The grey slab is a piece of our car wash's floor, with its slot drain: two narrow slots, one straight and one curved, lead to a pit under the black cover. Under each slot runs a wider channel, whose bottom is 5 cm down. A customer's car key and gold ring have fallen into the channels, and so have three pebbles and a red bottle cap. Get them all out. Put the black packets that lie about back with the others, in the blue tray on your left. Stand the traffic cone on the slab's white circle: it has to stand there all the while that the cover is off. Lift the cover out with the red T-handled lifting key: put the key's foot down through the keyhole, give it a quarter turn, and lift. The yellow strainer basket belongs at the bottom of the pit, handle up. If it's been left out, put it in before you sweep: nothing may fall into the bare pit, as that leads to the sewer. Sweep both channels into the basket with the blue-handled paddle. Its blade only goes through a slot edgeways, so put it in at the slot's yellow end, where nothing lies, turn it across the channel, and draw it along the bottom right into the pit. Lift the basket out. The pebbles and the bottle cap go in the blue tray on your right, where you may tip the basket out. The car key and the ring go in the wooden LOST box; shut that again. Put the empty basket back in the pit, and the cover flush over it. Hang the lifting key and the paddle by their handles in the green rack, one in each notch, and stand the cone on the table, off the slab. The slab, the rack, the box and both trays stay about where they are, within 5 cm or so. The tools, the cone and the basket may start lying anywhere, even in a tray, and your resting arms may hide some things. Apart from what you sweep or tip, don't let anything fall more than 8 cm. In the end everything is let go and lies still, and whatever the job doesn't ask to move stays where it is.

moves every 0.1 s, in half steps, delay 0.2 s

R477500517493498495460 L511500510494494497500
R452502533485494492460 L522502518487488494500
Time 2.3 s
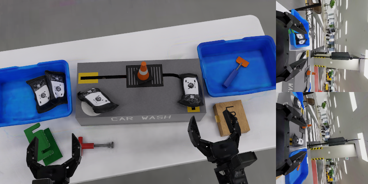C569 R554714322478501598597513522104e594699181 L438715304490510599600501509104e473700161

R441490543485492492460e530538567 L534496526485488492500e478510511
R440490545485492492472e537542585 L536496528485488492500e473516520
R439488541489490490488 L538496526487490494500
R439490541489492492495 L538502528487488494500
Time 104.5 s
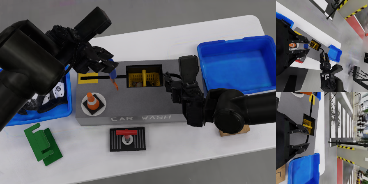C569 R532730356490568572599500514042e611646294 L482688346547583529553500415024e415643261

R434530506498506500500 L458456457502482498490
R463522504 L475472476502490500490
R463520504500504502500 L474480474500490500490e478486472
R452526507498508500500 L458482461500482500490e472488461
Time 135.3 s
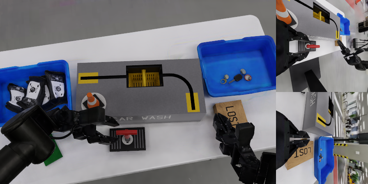C569 R576763328485553584599504515005e635668267 L483744307565576503504500400043e403668234

hold
hold
R500500500500500500506
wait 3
R502494500499500508500 L514516500
R504486501498500516500 L530534503502502500500
R510474500496500526500 L538548500504504501500
R512466500495500532500 L539550498
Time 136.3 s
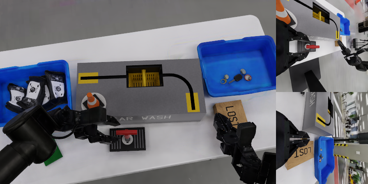C569 R576763328483553583598508516004e637667266 L485746308564576503504501400043e404669235

R516462502495502534500 L531540497
R519464505495502534500 L523528497
R521466505494502536500 L508516499500500502460
R524466504494502536500 L502508498500500502460
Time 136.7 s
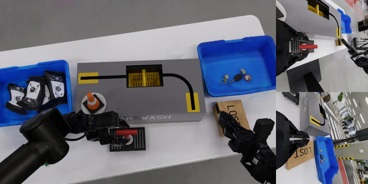C569 R578756328469550581593534515005e643661259 L492755308564576504502503400043e407674239

R526468504495502534500 L500502500500500500467
R527470506495502534500 L500500500500500500480
R529472507495500534500 L500500500500500500479
R531472507495500534500 L500500498500500500479
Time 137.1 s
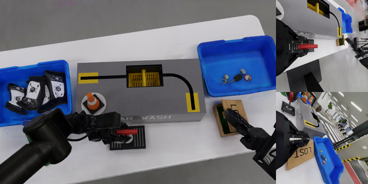C569 R582750329458544579582555513005e647657252 L492756308564577504502503400021e408675239

R533474509495502534500
R535478510497502534500
R537480510497500534500
R539482510495500534500
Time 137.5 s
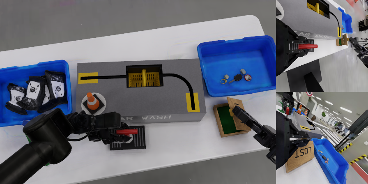C569 R588745329447535577565575510005e650653247 L492756308564577504502503400021e408675239

R541486510495502534500
R541488510495502534500
R539492510495500532500
R541496510495500532500
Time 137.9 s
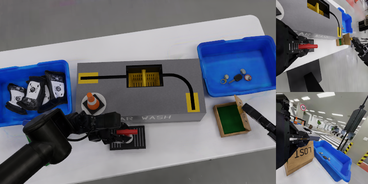C569 R595741330440523576542590506005e650652246 L492756308564577504502503400021e408675239

R541498510495500534500
R541502508495500534500
R539504508495500532500
R535506508496500528500
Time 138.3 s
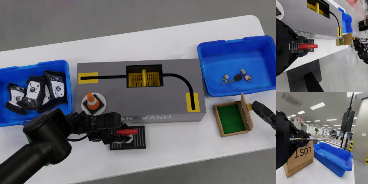C569 R604740332435508576514599502005e648656252 L492756308564577504502503400021e408675239

R526508504497500518500
R522508503496500514500
R520508503496500514500
R518508503498500514500
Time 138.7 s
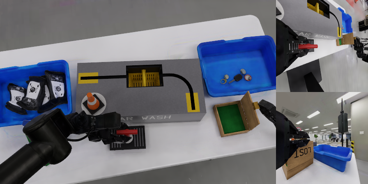C569 R609740333434499575497600499005e644662258 L492756308564577504502503400021e408675239

R516508502498500512500
R510508500497500506500
R510508500497500506500
R514508502496500512500
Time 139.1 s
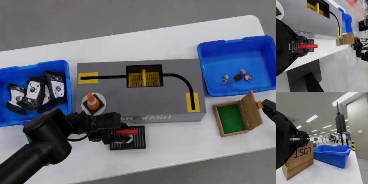C569 R611741334435494575489599498005e641666261 L492756308564577504502503400021e408675239

R510508502497500508500
R504506499500500500519e502510490
R500504498500500498518e506504485
R500502498500500500514
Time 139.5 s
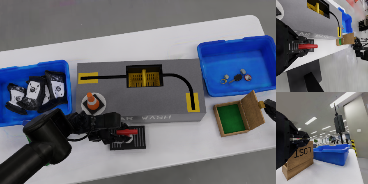C569 R613741334435491575483599497006e638670262 L492756308564577504502503400021e408675239

R502500500500500500506
hold
hold
hold
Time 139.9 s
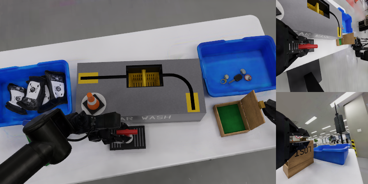C569 R613742334435492575484599497022e639671260 L492756308564577504502503400021e408675239

hold
hold
hold
hold
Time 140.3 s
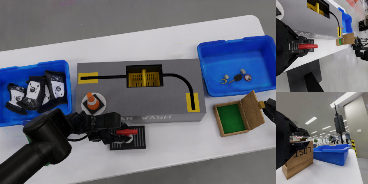C569 R613742334435491575484599497022e639671260 L492756308564577504502503400021e408675239

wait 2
R518502476 L500492500
R537506455 L500482500
R534508463 L502482502
R518508487496498487540 L501468506
R512504502496494475540 L501454504
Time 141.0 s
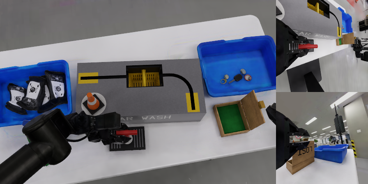C569 R618742329435491575484599498022e640670258 L492755307564577503502503400021e407674239

R505496521497492467540 L503436509
R492494535495492465538 L503430507
R488488537498494471527 L503422507
R491486533499494478516 L503420507
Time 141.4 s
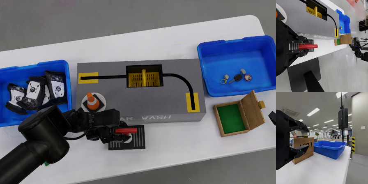C569 R620745329431509572505600492066e644664256 L492746307563577503502502400021e406671238

R489492531499494478506 L503420509
R491490531499494478500 L507424521
R489490531499494478500 L511426536e509494522
R491490531499494478500 L516428541e514498528
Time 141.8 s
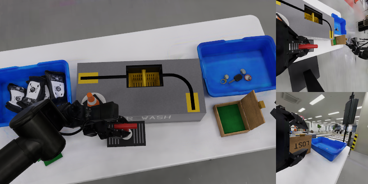C569 R619745335431527568527596489088e647656253 L492731308563577503502502400021e404666239

R489490531499494480500 L520446556
R489492531499494480500 L520466568
R489492529499494478500 L521474576
R491490519500496488500 L513482549
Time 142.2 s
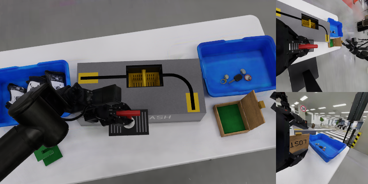C569 R618746340435541564544589488088e649652251 L495721318564577503502502400021e407665246

R491492521500496488500 L515490549
R493502521497494479500 L519496562
R487494528499494480500 L523492574
R489492521500496488500 L513492549
